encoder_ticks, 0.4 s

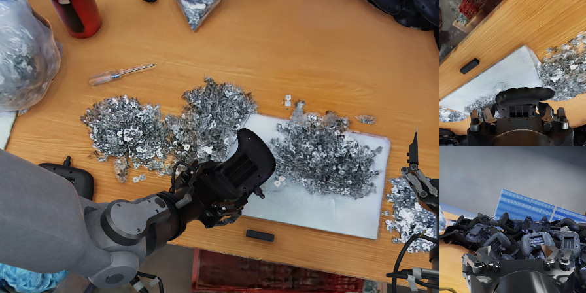R joints 5 -9 -65 135 59 6 39, 497 -313 239, 99 7 -10, 10 -94 32, 87. L joints 111 72 -60 -134 49 22 28, 410 -22 84, 55 -46 -70, 64 77 0, 67. Camera 164 -43 1038, 30 5 -95, 18 -98 0
2109,1947,1314,3589,2725,2111,2488,87,3310,2869,1362,525,2610,2295,2364,67

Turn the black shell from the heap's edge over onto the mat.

2109,1947,1314,3589,2725,2111,2488,88,3409,2870,1359,535,2682,2322,2430,56
